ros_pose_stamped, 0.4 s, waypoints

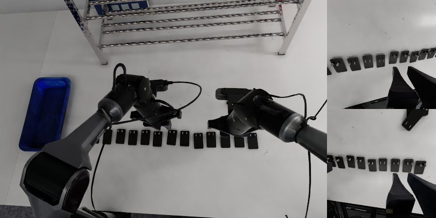R 261 -57 89, 8 13 -99, 2 -99 -13, 27. L 282 132 89, -8 -20 -98, -6 -98 20, 26. Camera 22 20 823, 39 14 -91, 4 -99 -14
right_pose: {position: {x: 0.2615, y: -0.0573, z: 0.0888}, orientation: {x: -0.997, y: -0.008, z: -0.039, w: 0.066}}
right_gripper: {position: 0.0268}
left_pose: {position: {x: 0.2816, y: 0.1321, z: 0.0890}, orientation: {x: 0.994, y: -0.032, z: -0.036, w: 0.101}}
left_gripper: {position: 0.0263}

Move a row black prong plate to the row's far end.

right_pose: {position: {x: 0.2625, y: -0.0482, z: 0.0798}, orientation: {x: -0.999, y: 0.001, z: -0.047, w: 0.007}}
right_gripper: {position: 0.0274}
left_pose: {position: {x: 0.2816, y: 0.1322, z: 0.0888}, orientation: {x: 0.994, y: -0.032, z: -0.037, w: 0.100}}
left_gripper: {position: 0.0272}
